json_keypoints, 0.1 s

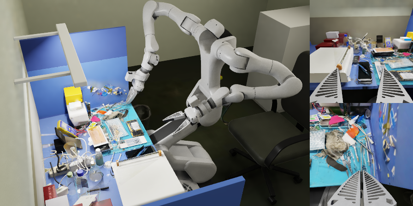R 444 -237 31, 47 -3 -88, -6 -100 1, 4. L 360 261 162, 92 0 -39, -1 -100 -1, 119. Camera 888 1482 1228, -28 -77 -56, -94 34 0
{"right": {"points": [388.7, -232.8, 136.7, 445.1, -225.1, 30.4, 443.8, -248.9, 30.7]}, "left": {"points": [249.2, 261.4, 208.8, 359.1, 191.8, 160.9, 360.2, 330.5, 162.8]}}

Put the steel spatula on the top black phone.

{"right": {"points": [389.9, -218.3, 168.6, 446.4, -218.4, 62.3, 445.1, -238.3, 63.5]}}
